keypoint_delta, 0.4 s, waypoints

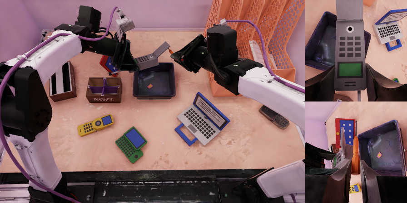R 85 500 450, -42 47 78, 62 77 -13, 13. L -62 539 450, 88 46 11, 30 -36 -88, 46. Camera 701, 0 88 48, 100 0 0

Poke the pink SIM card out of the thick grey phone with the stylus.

R500502501508514496491493499 L507505498489511535518478454
